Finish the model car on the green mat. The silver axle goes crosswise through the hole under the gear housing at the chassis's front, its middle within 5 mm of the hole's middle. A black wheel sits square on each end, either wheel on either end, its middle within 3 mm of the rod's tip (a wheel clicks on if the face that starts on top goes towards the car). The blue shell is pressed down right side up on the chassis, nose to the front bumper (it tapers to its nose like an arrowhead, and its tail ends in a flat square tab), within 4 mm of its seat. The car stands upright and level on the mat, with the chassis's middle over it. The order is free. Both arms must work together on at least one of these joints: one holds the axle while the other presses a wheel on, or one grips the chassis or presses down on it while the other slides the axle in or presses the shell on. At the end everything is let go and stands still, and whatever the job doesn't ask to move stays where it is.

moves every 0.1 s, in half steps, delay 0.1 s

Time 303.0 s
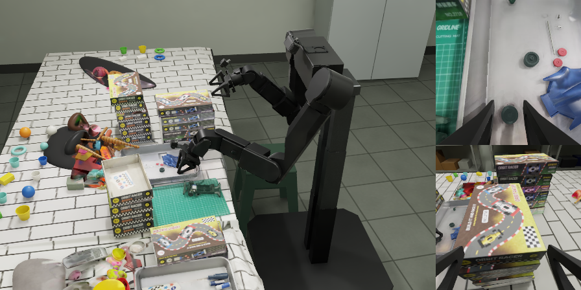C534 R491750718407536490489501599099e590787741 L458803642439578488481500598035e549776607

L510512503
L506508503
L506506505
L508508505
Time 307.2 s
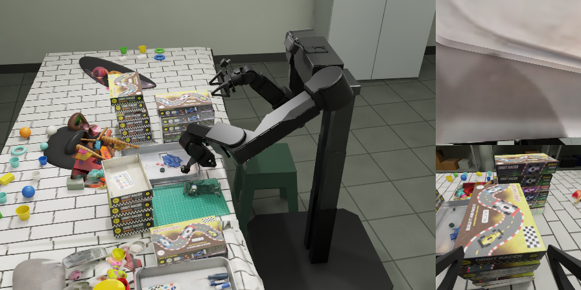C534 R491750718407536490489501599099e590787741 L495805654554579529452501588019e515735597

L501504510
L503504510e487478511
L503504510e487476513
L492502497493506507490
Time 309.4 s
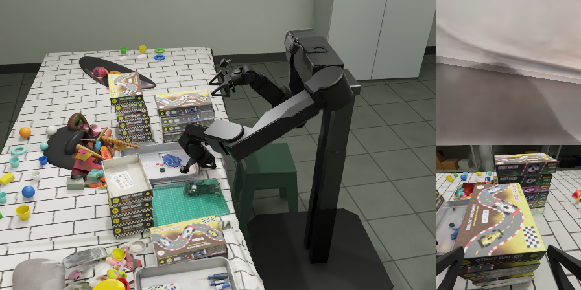C534 R491750718407536490489501599099e590787741 L494806655554580528454501589032e514732599

L502498504
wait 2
L500494500
L498488498
L494476495
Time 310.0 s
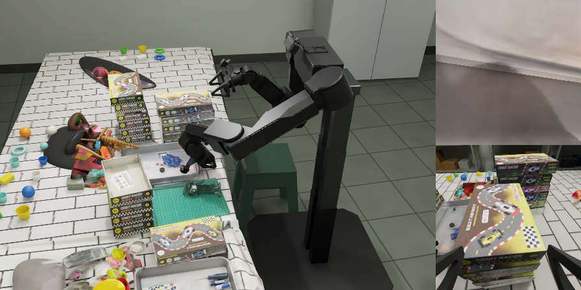C534 R491750718407536490489501599099e590787741 L494806656554579528454501589033e513732599

L490466497
L475452491497506510500
L467448486494510515500
L459452486489518525500
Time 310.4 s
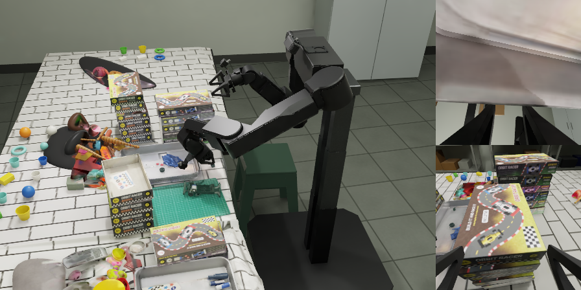C534 R491750718407536490489501599099e590787741 L491799655552582525456500590033e511726599

L453458487487524531500e479434508
L449468491486530537500e481436512
L441470492485534543500
L444480498489536545500
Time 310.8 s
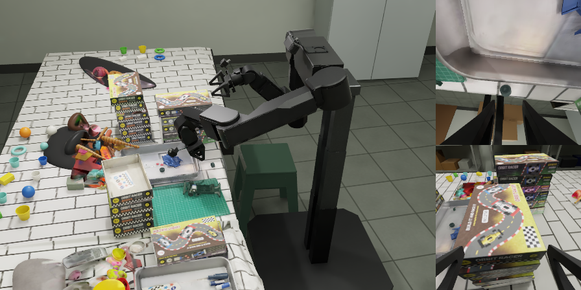C534 R491750718407536490489501599099e590787741 L481794652535593511469500595033e509717599

L448486499491536543500
L448492497494534542500
L445492492495532544500
L445494488499530544500
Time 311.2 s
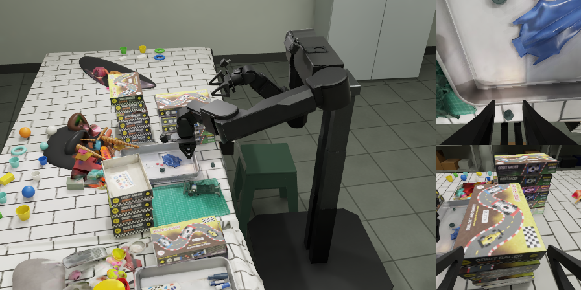C534 R491750718407536490489501599099e590787741 L468792652504600500494500600033e508713600

L445496484501530544500
L447500484504530543500
L451504489506532541500
L455516487508530539500
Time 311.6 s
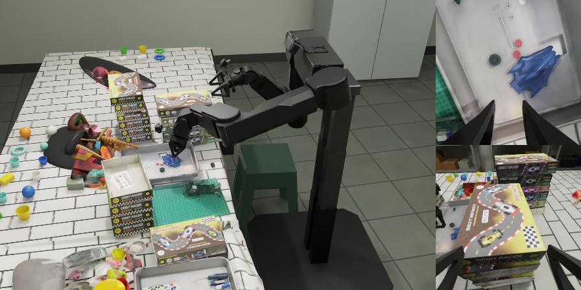C534 R491750718407536490489501599099e590787741 L453789651469595505517500599033e510714594

L458528483510530537500e525544456
L464536482511524531500e524550462
L464542476514516524500
L464536476510512521500
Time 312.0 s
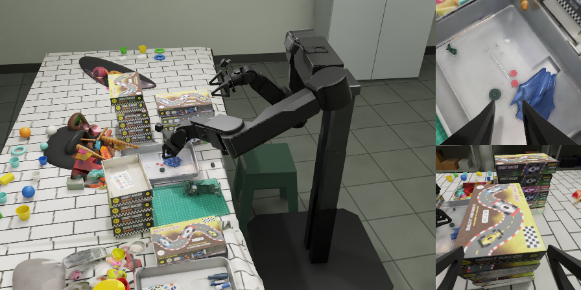C534 R491750718407536490489501599099e590787741 L444793652447582523540500592033e513720588

L467536474506506517500
L476534477505504511500
L484532480503502506500
L490520485501502506500
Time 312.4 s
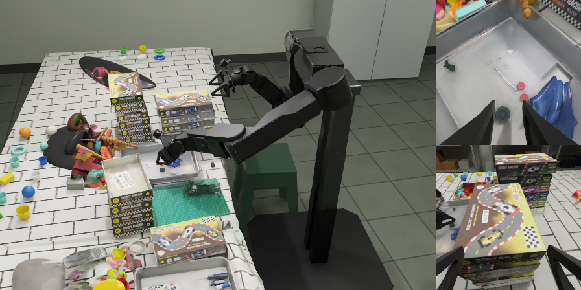C534 R491750718407536490489501599099e590787741 L439798650440573532547501588033e515725587

L493516487502502504500
L499512494
L501510490
L503508494
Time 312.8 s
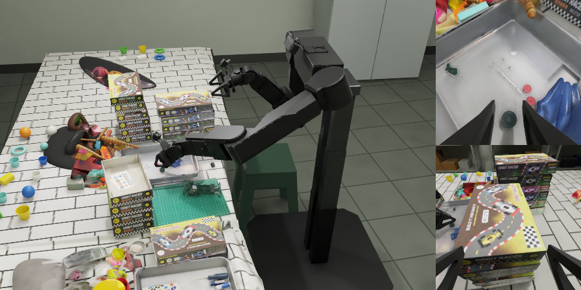C534 R491750718407536490489501599099e590787741 L437799649438571533548501587033e515726587

L502506496
L502506496
L502506496
L500504496
hold
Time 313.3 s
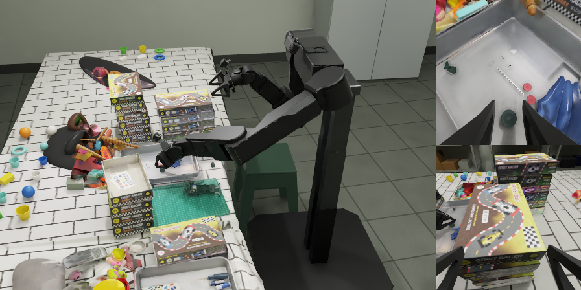C534 R491750718407536490489501599099e590787741 L438800649438571533548501587033e515727587

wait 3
L502504500
L506510499
L506510499
L508512497
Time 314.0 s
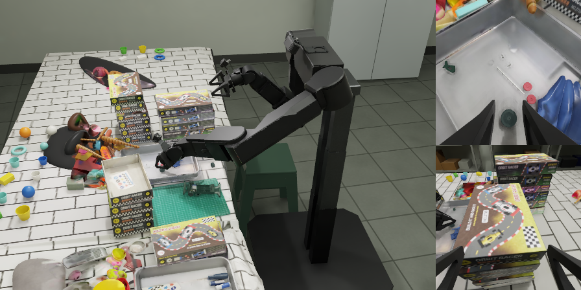C534 R491750718407536490489501599099e590787741 L438801649438571534548501587033e515727587

L507512495
L507512495
L505508494
L503504492
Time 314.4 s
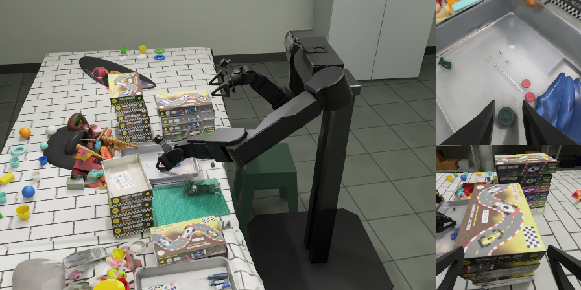C534 R491750718407536490489501599099e590787741 L439802649438571534549500587033e516728587

L501502494
L503502494
L503502494
L502502496
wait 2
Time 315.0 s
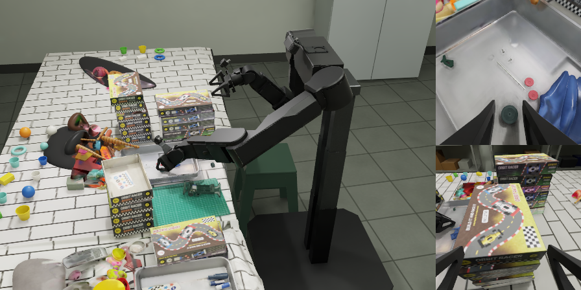C534 R491750718407536490489501599099e590787741 L439803648438571533548501588033e516728586

hold
L504504502
L508508501
L510512499
L512516499
L512516497
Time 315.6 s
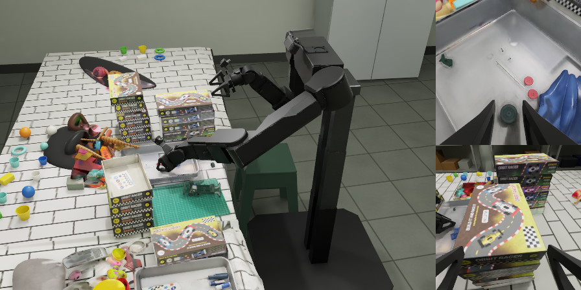C534 R491750718407536490489501599099e590787741 L439803648438571534548501588033e516729586

L512516497
L510512499
L506508501
L504504502
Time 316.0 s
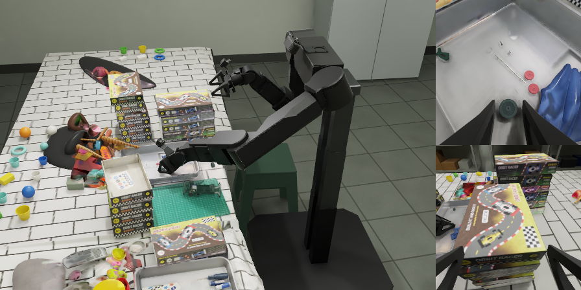C534 R491750718407536490489501599099e590787741 L441805648438571534548501588033e517730586

L504502502
L504502500
L504502502
L504502502
L502502500
hold
L500502500500500498479
L500502500500500498479
L498500498500498500488
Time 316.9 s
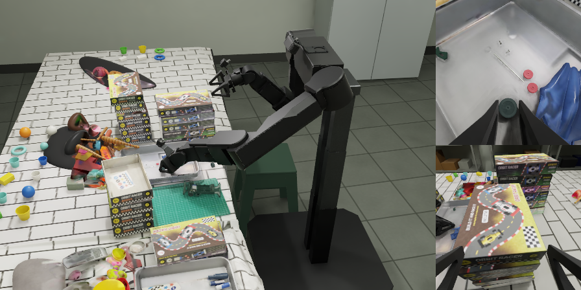C534 R491750718407536490489501599099e590787741 L441806648438571534549501587022e517730586

L498500498500498500493
L500500500500500500493
L500500500500500500493
L498496502
L494490503
L489478507
L483466508
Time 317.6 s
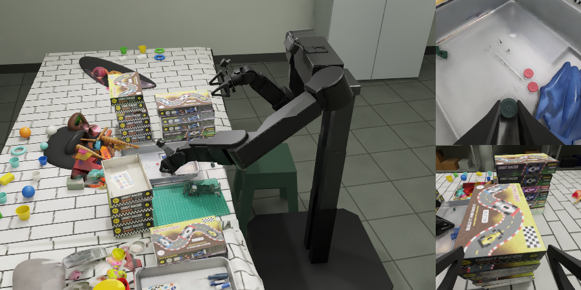C534 R491750718407536490489501599099e590787741 L441806648439572533549501587020e517729586

L483446508496500496490
L483426510495500491490
L489404505493506487490
L505406492488512481490
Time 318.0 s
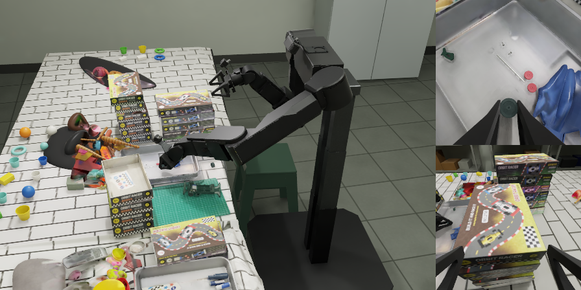C534 R491750718407536490489501599099e590787741 L441800647445578530548500588020e515724585

L528432459482524476490
L544458430479532474490e514444445
L554482411475532473490e520458446
L551484415474534477490
